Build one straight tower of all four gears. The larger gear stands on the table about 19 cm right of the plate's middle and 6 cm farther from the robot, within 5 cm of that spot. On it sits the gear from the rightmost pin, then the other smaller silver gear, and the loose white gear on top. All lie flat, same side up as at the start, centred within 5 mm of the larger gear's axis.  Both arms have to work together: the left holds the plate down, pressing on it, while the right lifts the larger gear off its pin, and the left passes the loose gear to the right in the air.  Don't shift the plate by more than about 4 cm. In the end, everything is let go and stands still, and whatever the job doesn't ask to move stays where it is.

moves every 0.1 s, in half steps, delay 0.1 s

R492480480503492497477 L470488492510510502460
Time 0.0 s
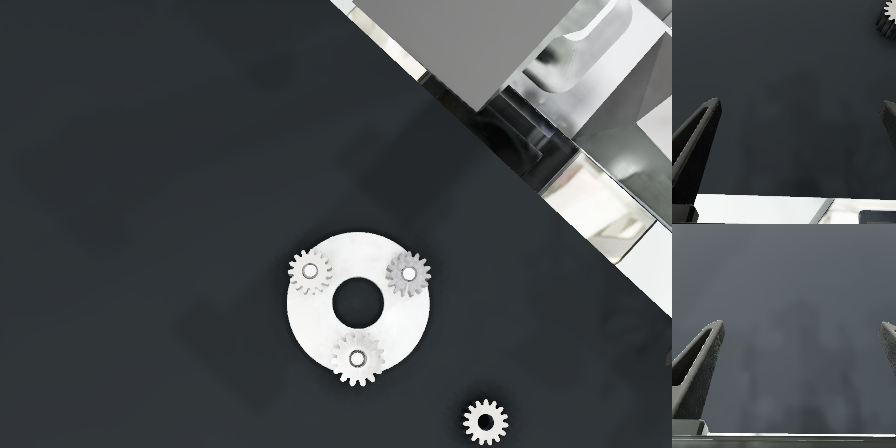C581 R458686356439549437428501570094 L581689241444553436428507569094

R481460460504486493476 L442476483521520502460
R468450417509474489486 L396484483534532498460
R460458386514466486500 L362498491541542494460
R458480366519466485500 L350522499538536488460
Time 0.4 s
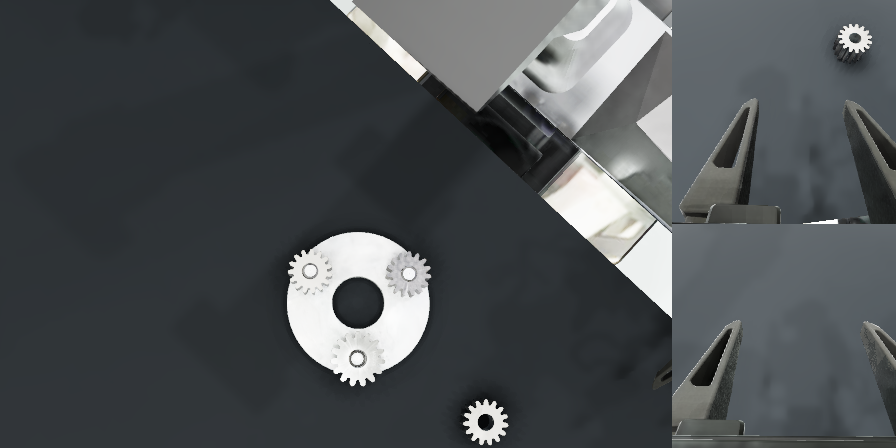C581 R455678346450551431420502560071 L569684239435557450438497578041

R464496352519464485500 L318536532540548490467
R493510336517458486500 L313556565536550488484
R500518334519464491500 L314570589531548487500
R527524337517464492500 L335576608526546486500
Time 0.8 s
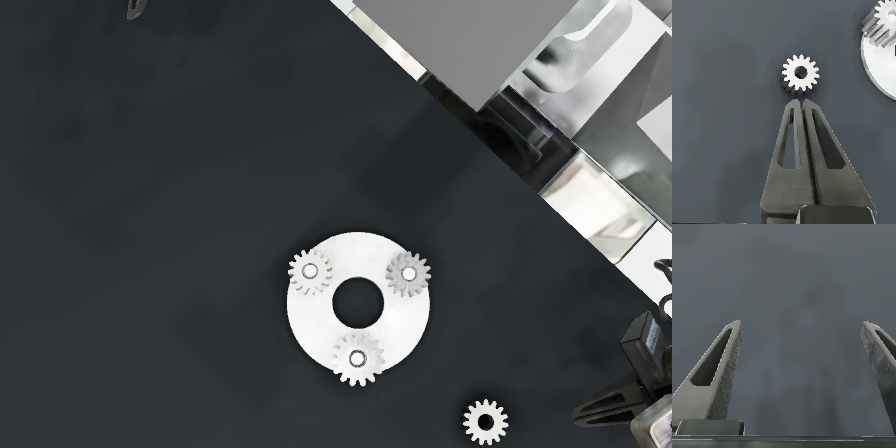C581 R450674320469559426409503541071 L547686240428564473453485587000

R535530348516470493500 L358578618522540488500
R556534358513468496500 L398570605516532488500
R564538364513470499500 L436556583512524489500
R584546376511472500500 L474534542506512492500
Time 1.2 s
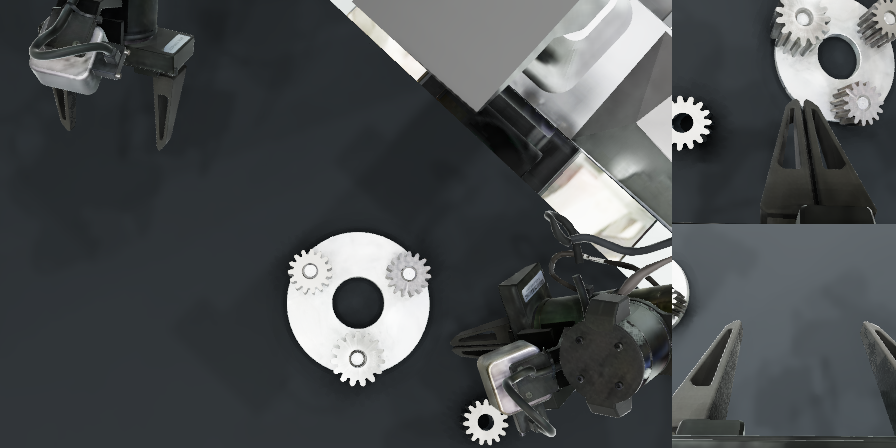C581 R457676292486565425402503521071 L526695255428569494470477593000

R591552383511472500500 L491512514
R604560398510472502500 L496502504
R608564405507474502500 L496500504
R619568419507474502500 L497500503
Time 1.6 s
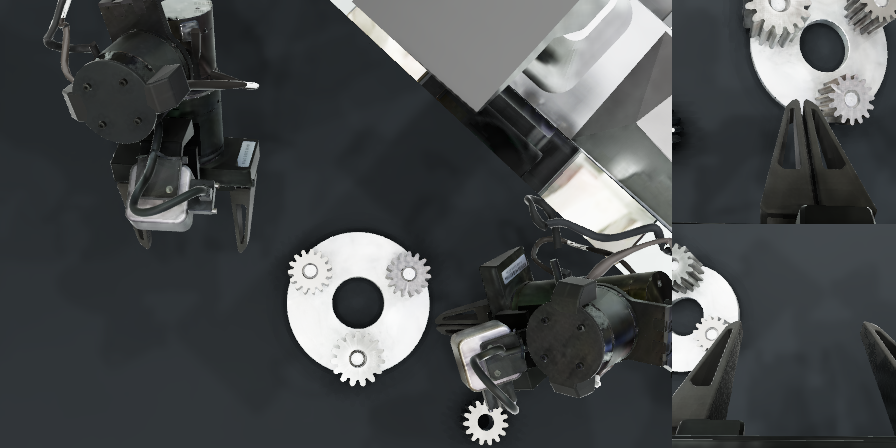C581 R474683271499568426400502503071 L524698258430571498473476593000

R621568427508476503500 L497500503
R612560443506478503500
R602554456504482504500
R574542474504488504500
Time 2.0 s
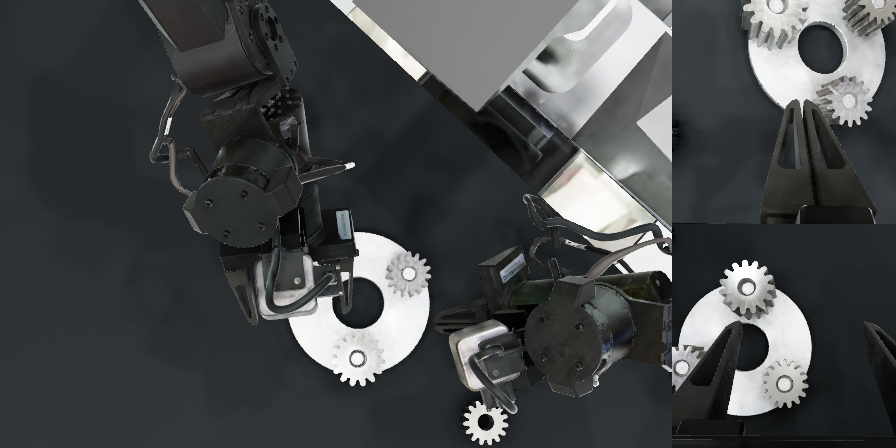C581 R495693259510570429401501487071 L524698259429571498473476593000

R556530480501490501500
R526518489
R509506495
hold
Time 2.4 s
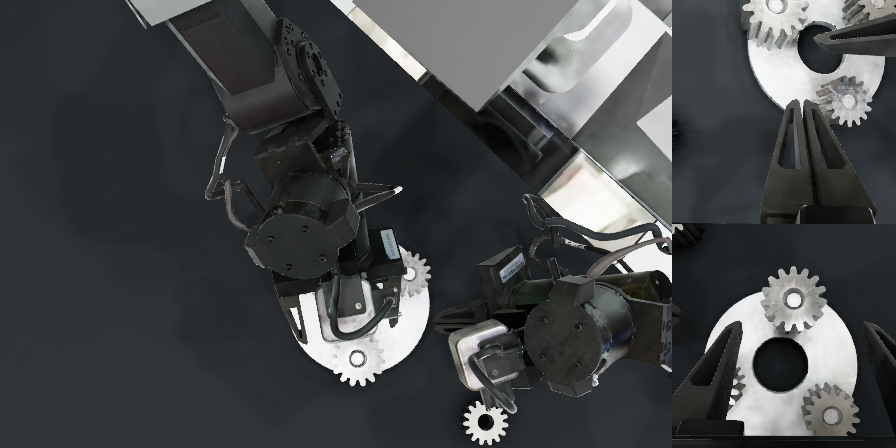C581 R504698256513571431402500482071 L524698259429571498473476593000

R503496497
R503498497
R501498499
hold
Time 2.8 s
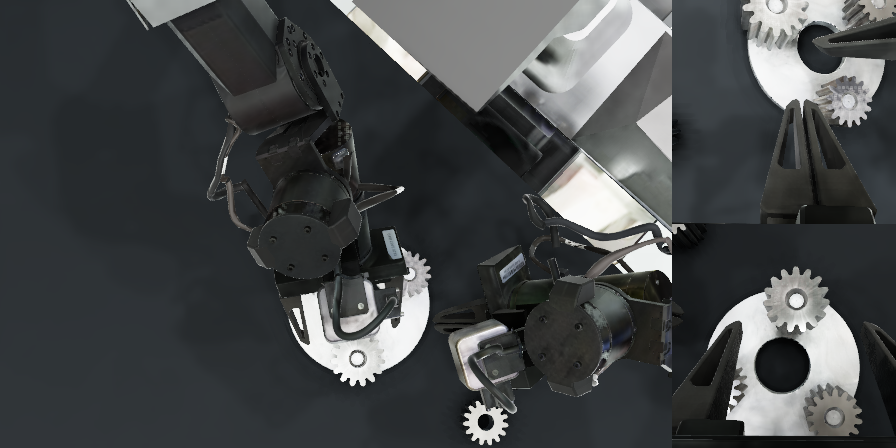C581 R504698256513571430402500482071 L524698259429571498473476593000

hold
R505520485 L486522500
R508542470 L472544496
R509558469 L479566498
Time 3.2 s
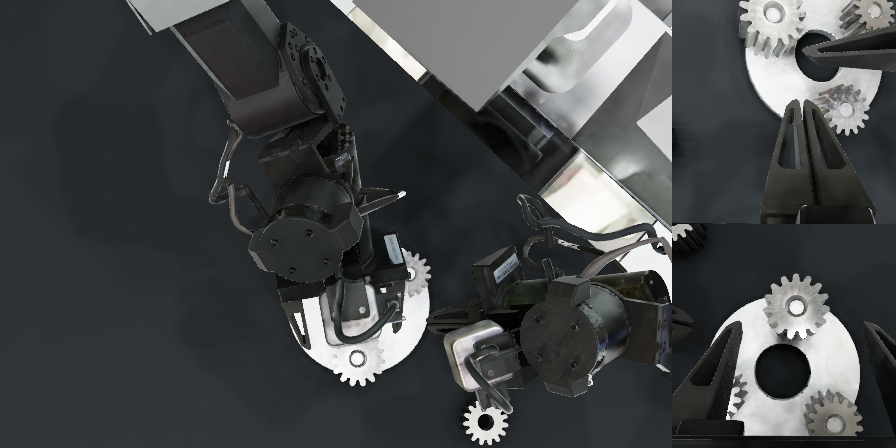C581 R505698254513570429402500482071 L521699258428569498473475593000

R505566473 L493574498499500493500
R500552480 L504560502499502493500
R500536486 L507544502499502493500
R499518493 L511536500
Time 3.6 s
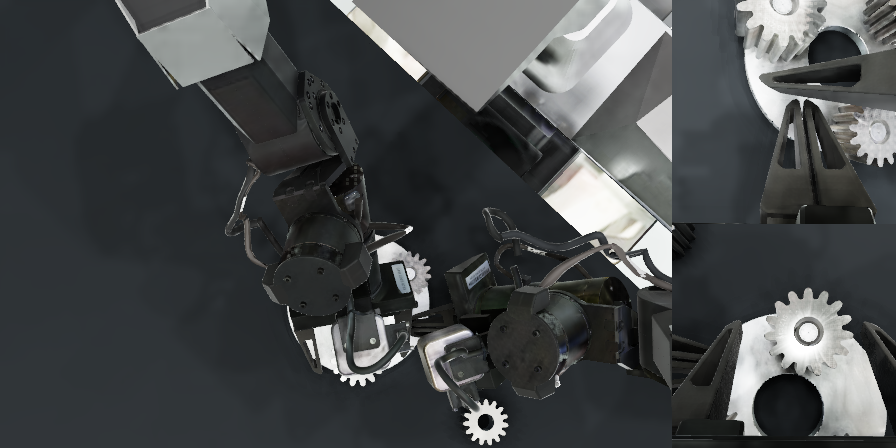C581 R507708249513570430402500481071 L518709258428570497473475593000

R497508497 L513536499
R494504500 L514530500
R493504498 L516524502499500493500
R494504500 L517522503499502490500
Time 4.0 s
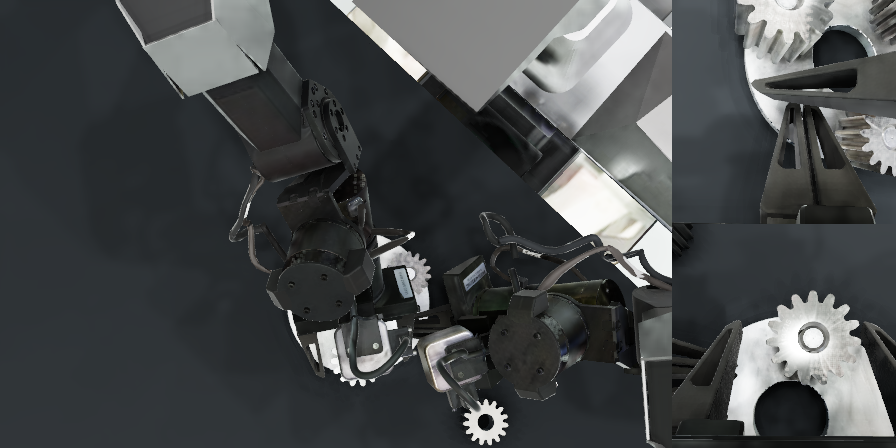C581 R507709249513570430402500481071 L517711258426567497473474593000

R494504500 L520522503499502490500
R494502500 L520522503500502489500
L518522502500502489500
L517522503500502489500
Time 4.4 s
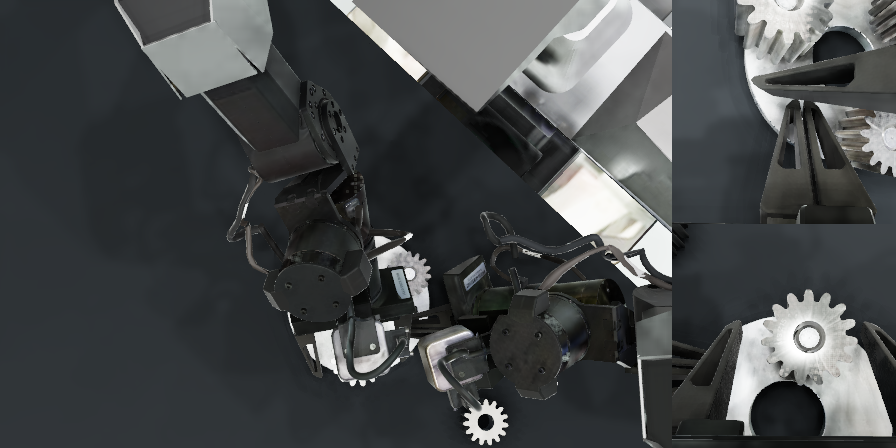C581 R507709249513570430402500482071 L517711258425566497473474593000

L517520503499502490500
L517520503499502490500
L517520503500502489500
L517520503500502489500
L517520503499502490500
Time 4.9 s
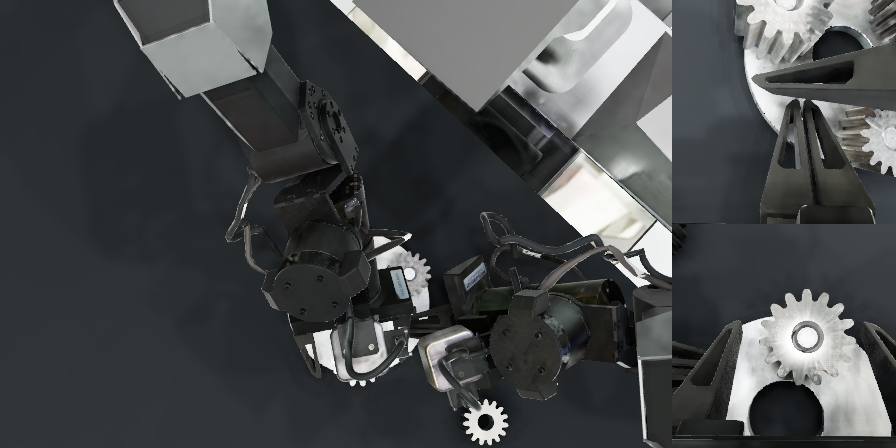C581 R507709249513570430402500482071 L517711258425566497474474593000

L517520503500502492500
L517520503502500490500
L517520503500500489500
L517520503499502490500
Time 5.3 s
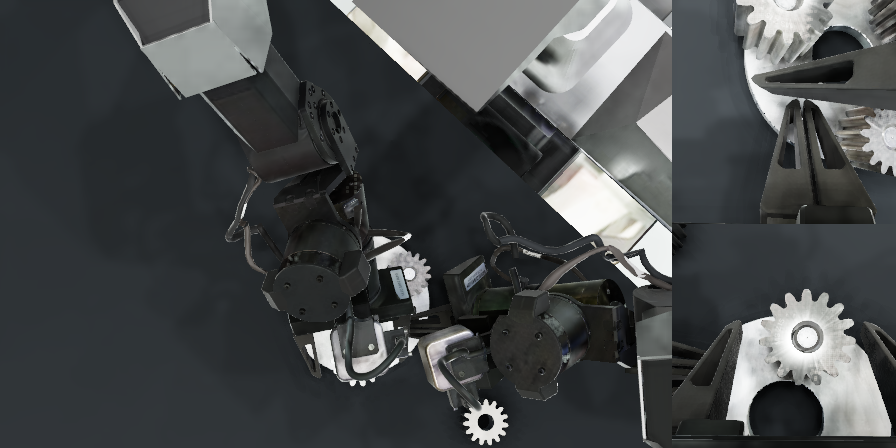C581 R507709249513570430402500482071 L517711258425566497474474593000

R500500500500500500460 L517520503500502489500
R500500500500500500460 L517520503502502490500
R500500500500500500460 L517520503502502490500
R503498500500500500460 L517520503500500492500
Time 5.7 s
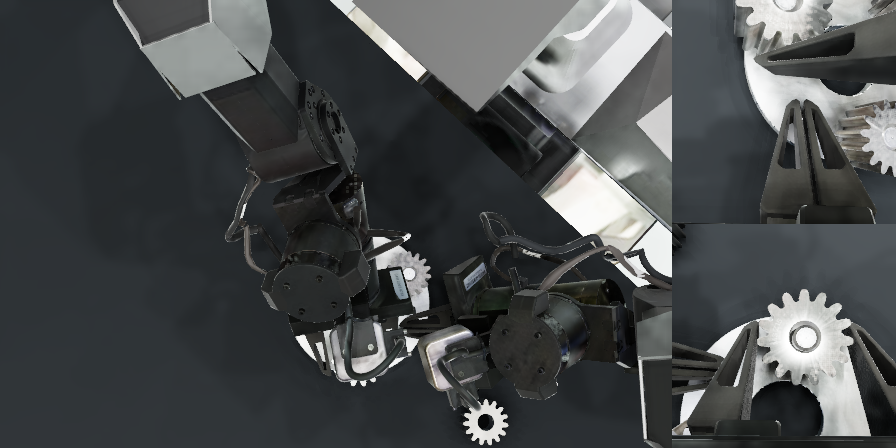C581 R506709249513570430402500482051 L517711258425566497474474593000

R503500500500500500460 L517520503499500490500
R501500499500500500460 L517520503500502489500
R503486497 L517520503500502489500
R503476494 L517520503500502489500
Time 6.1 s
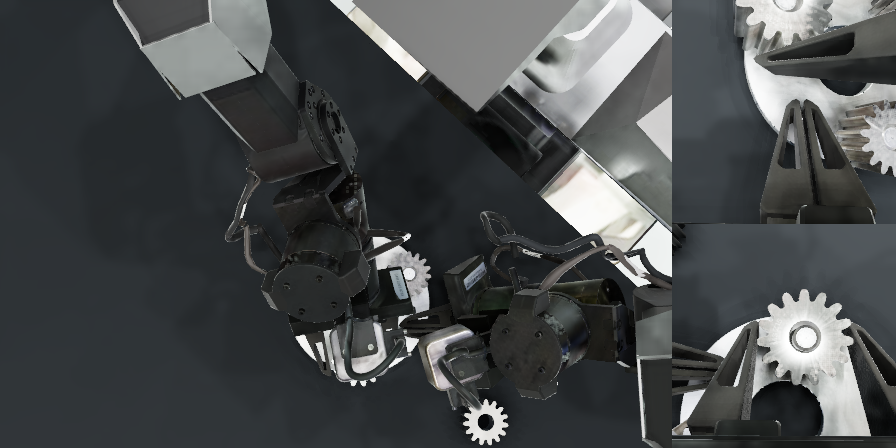C581 R506709249513571430402500482051 L517711258425566497474474593000

R499460493 L517520503502502490500
R500446492 L517520503502502490500
R503434492 L517520503499500490500
R502426490494502497490 L518520502499500490500
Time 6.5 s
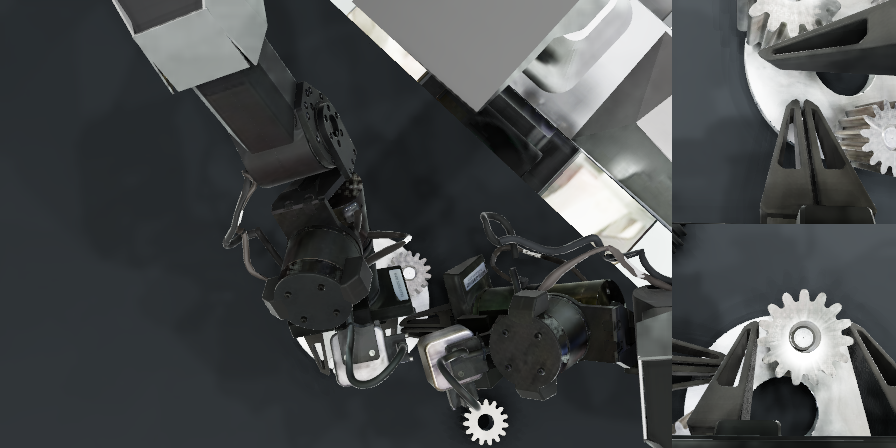C581 R506706249512573433402499481051 L517711258425566498474474593000

R471436519493502498490 L518520502499500490500
R439444547492502497490 L518520502502502490500
R401462573493502498490 L525492503500502489500
R374472579493506498490 L532464505500500489500
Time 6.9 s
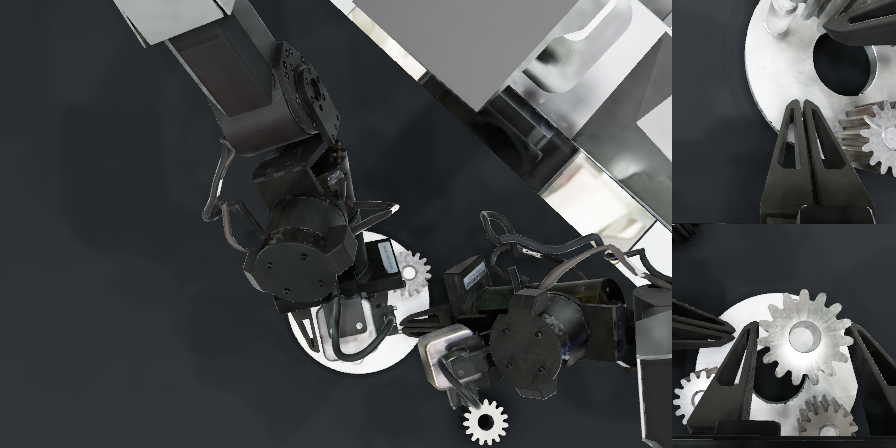C581 R501701256514574434402500479051 L518711258426567497474475593000

R365474584490506498490 L544420494498506486500
R372474586490506498490 L539378477495510489500
R376482585492506500490 L526374426488520484500
R379492582491504503490 L535404392482532464500
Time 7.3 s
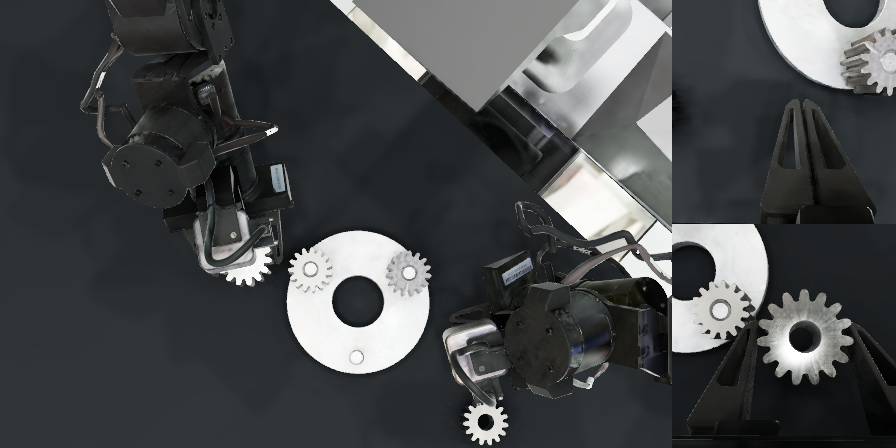C581 R478702273515574434402502480051 L529704258443582501477483596000

R408516557491506503490 L538446378480530456500
R440538535493506501490 L533470383481526457500
R478540512 L510494418488512473500
R493538504 L496514452493506487500
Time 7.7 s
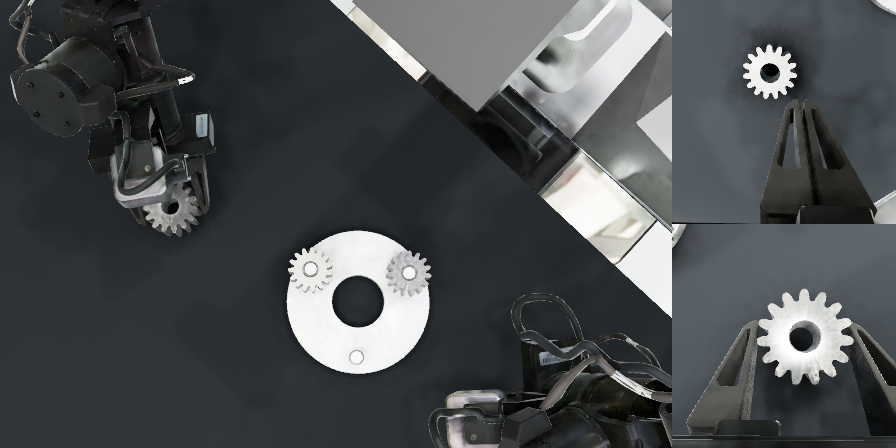C581 R462707284513571431402501482051 L538697239470595501496498600000

R500522494 L491512479496504496500
R502510493 L489500488
R500502494 L486490494498498507500
L486488494497498508500
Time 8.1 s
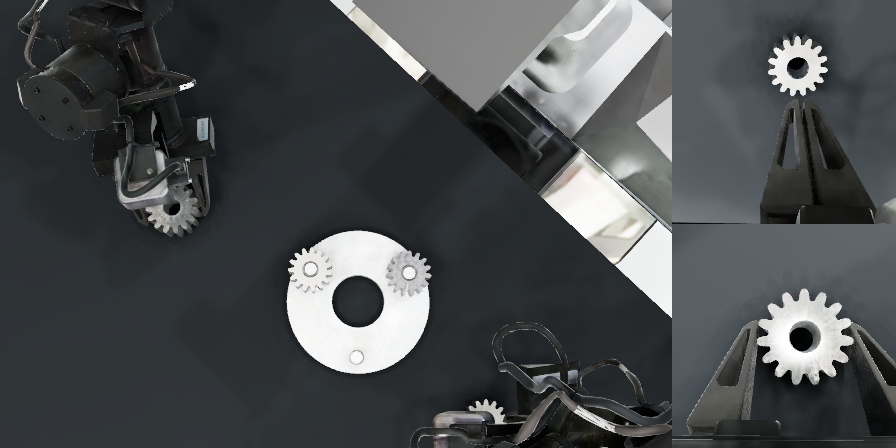C581 R462711284513571431402500483051 L539700236477597501499499600000

L486488494497500508500
L486488494497500508500
L489490494498498507500
L493492496
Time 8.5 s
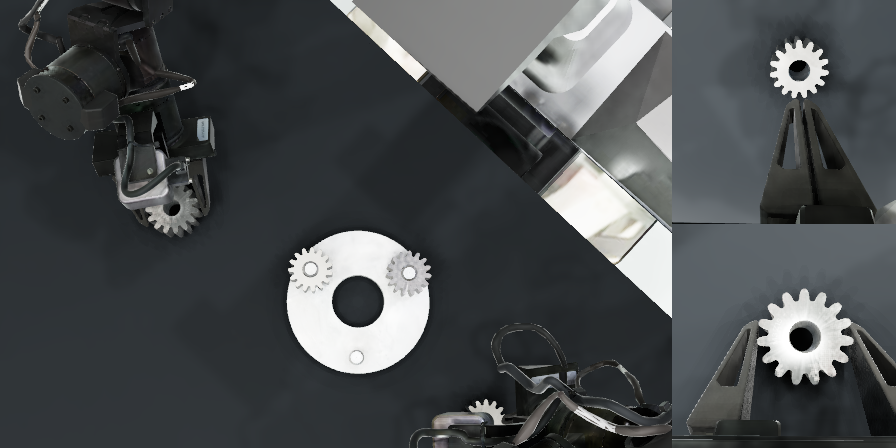C581 R462711284513571431402500482051 L539699236476597500499499600000

L497496497
hold
hold
hold
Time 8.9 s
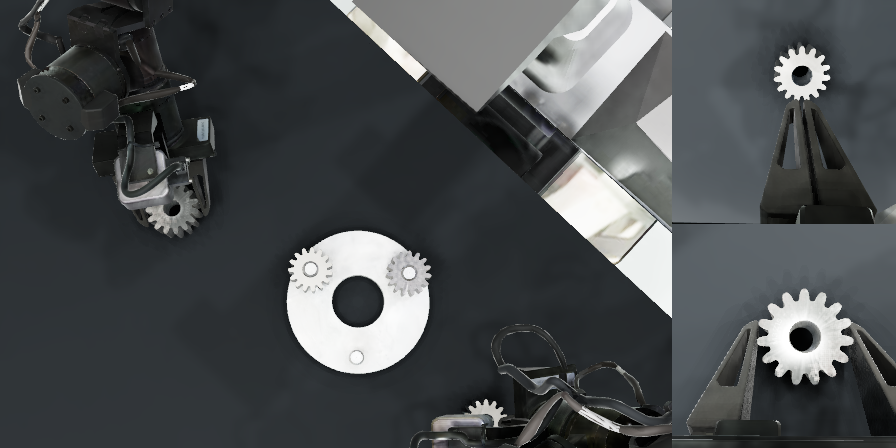C581 R462711284513571431402500482051 L538699235474597500498500600000

hold
R500500500500500500516
R500500500500500500516
R500500500500500500514
hold
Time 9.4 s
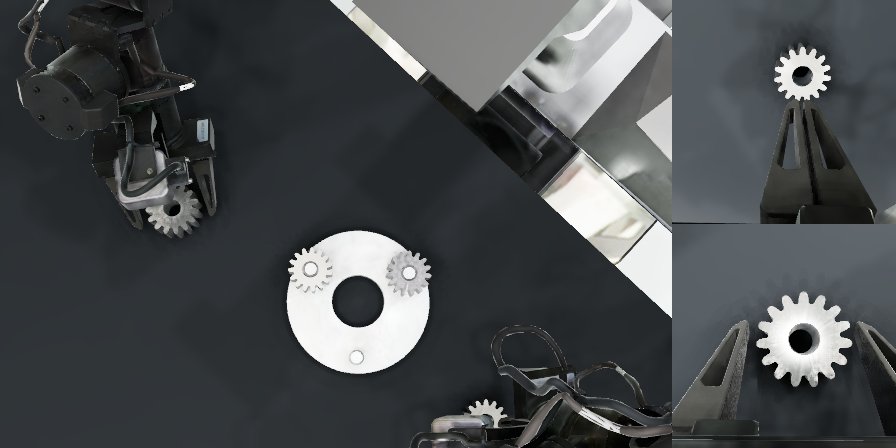C581 R462711284513570430402500482064 L538699235474597500498500600000

hold
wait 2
R497472514
R495444527
R525418515
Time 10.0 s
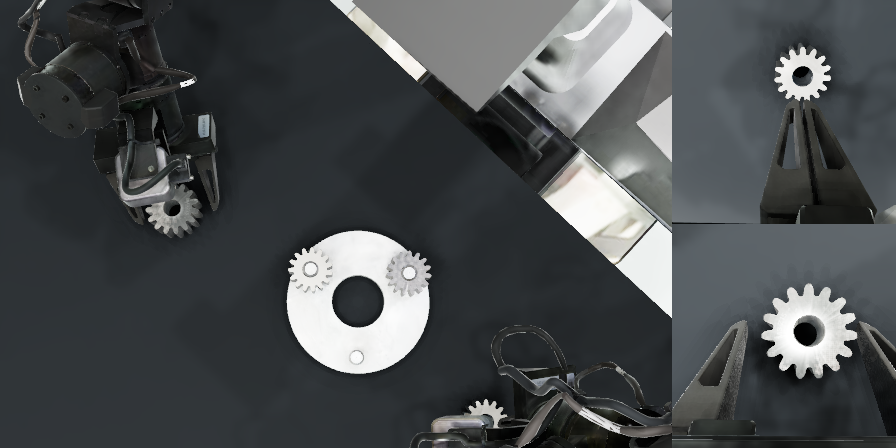C581 R463710286514572432402502482065 L538699235474597500498500600000

R558410497494502503500
R607436470494498500500
R621466453
R621494451499494499500
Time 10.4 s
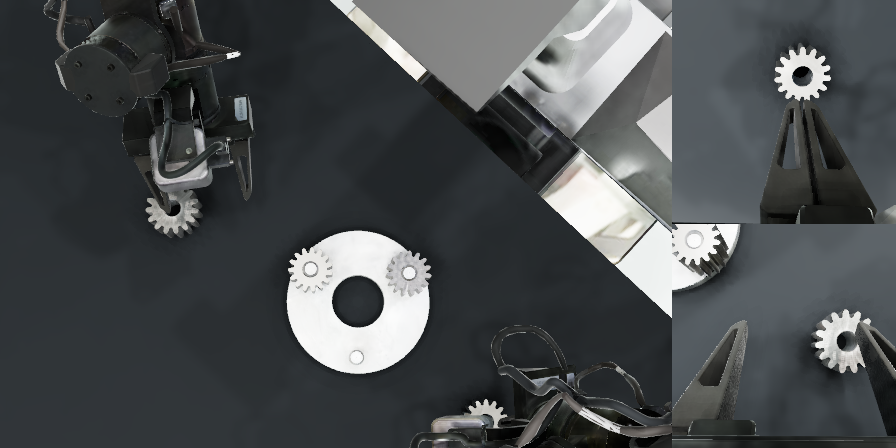C581 R475697284510571430401499484065 L538699235474597500498500600000

R611512455
R576526466
R550534477
R520526489
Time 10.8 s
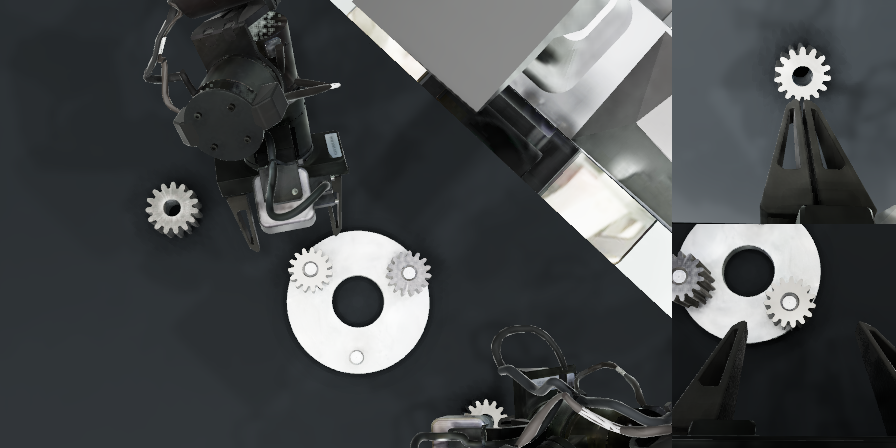C581 R492697276513570430402500482065 L538699235474597500498500600000

R509514497
R504502499
hold
hold
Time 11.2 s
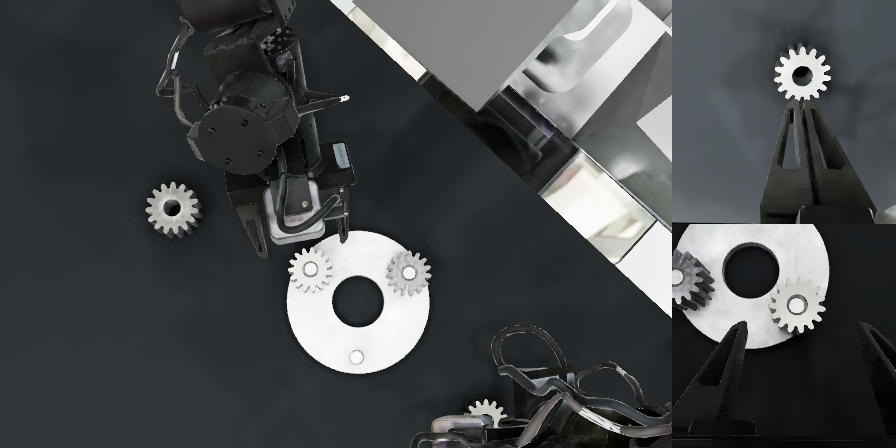C581 R494700275512571431402499482065 L538699235474597500498500600000

R505518487
R508538476
R508550473
R506554478
R503542483
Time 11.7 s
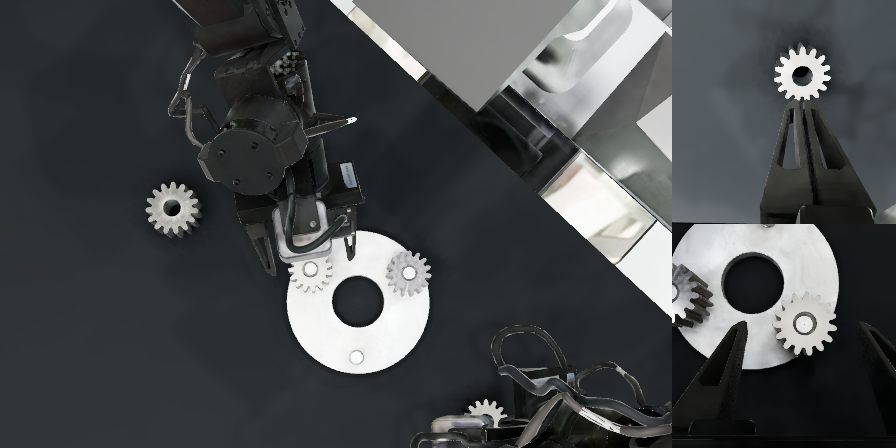C581 R495705271513570430402500482065 L538699235474597500498500600000

R500532489
R499518496
R497508497
R497502500
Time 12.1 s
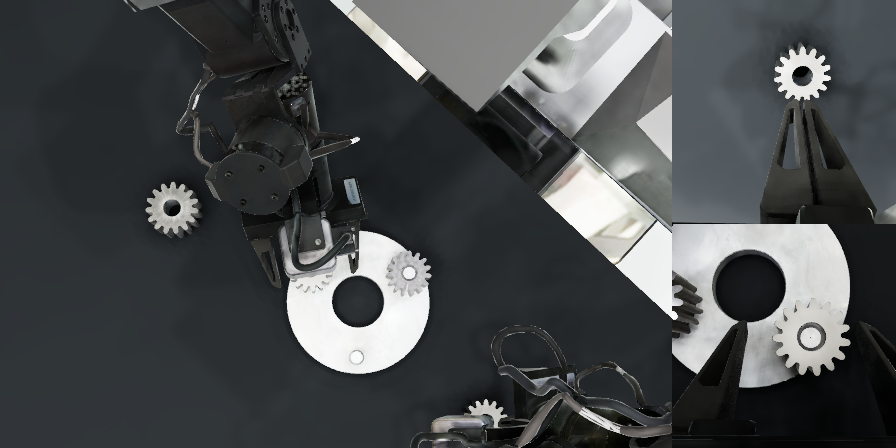C581 R496709269513571431402500482065 L538699235474597500498500600000

hold
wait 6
R496500498500500500460
R494500497500500500460
R496500498500502500460
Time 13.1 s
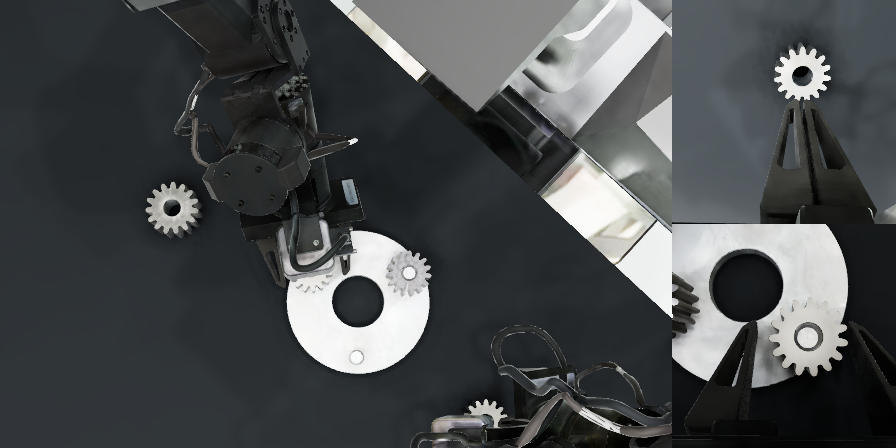C581 R495710269513571431402500482047 L538699235474597500498500600000

R499498499499502499460
R499500499500500500460
R499500499499500501460
hold
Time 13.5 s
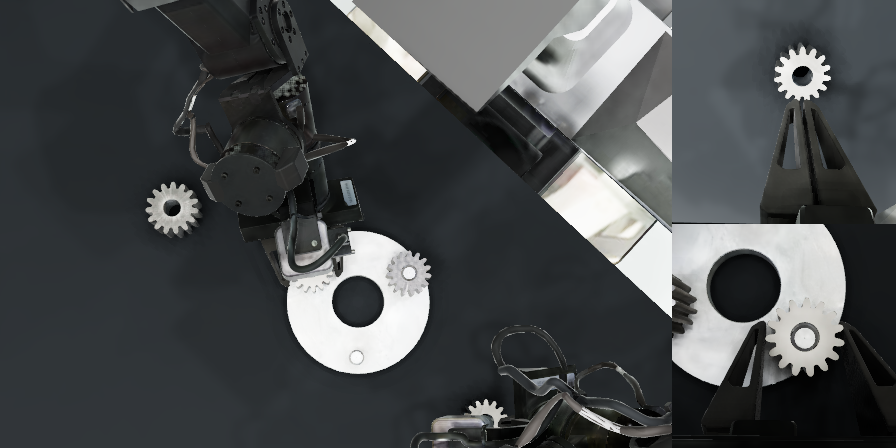C581 R495710269513571431402500482042 L538699235474597500498500600000

hold
R499488496
R499476493
R500460492
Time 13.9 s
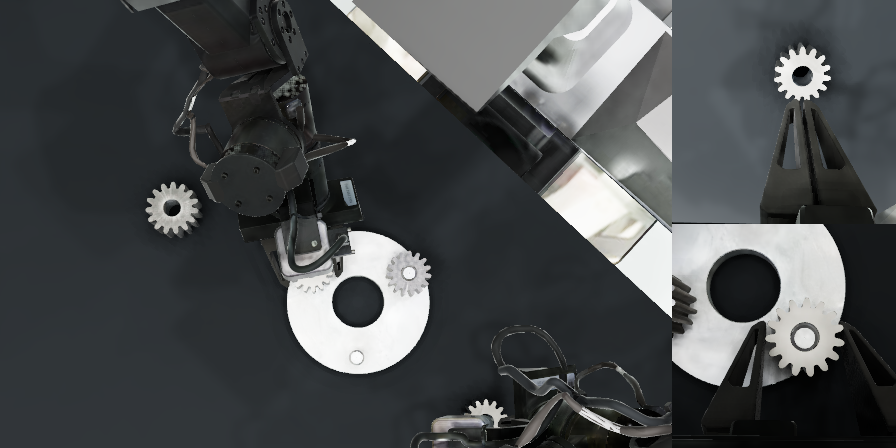C581 R495710269513571431402500481042 L538699235474597500498500600000

R500446492
R499434490493502498490
R500432492493502498490
R462446506494502497490
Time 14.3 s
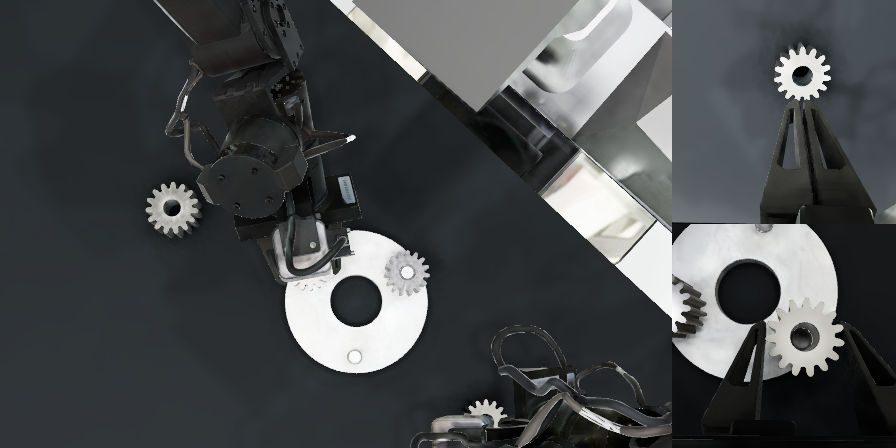C581 R495704269512573433402499482042 L538699235474597500498500600000

R424458522494500497490
R389478531
R382488532496504501490
R410492525
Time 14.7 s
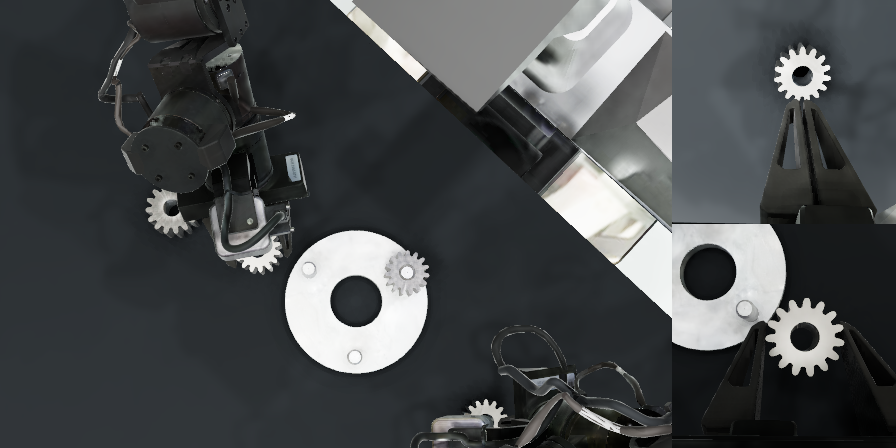C581 R481700274514572432402501481042 L538699235474597500498500600000

R436492517
R474490505
R492490500
R500490497
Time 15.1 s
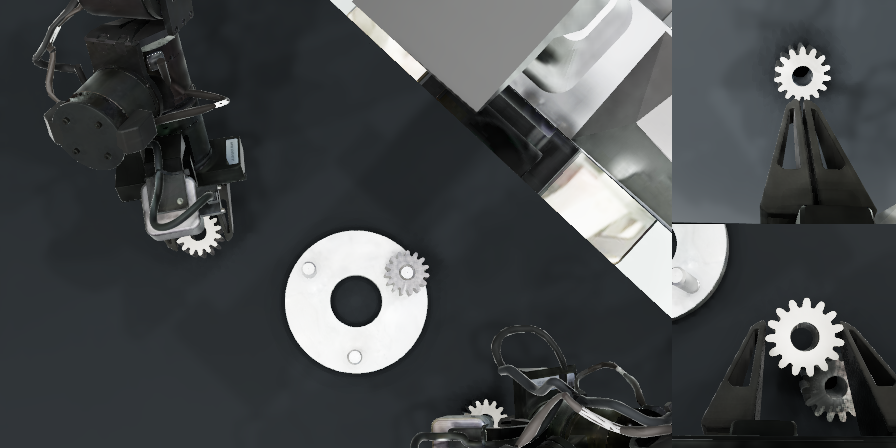C581 R470700277512572432402500483042 L538699235474597500498500600000

R501490499
R500490497
R503490497
R500492497
R500494497
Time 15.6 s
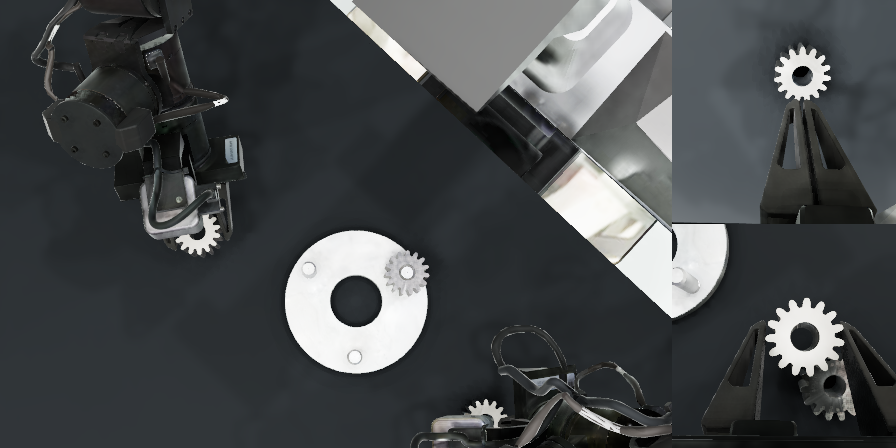C581 R470700277512572432402500482042 L538699235474597500498500600000

R499496499
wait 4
R484502515
R467504532
R455512543
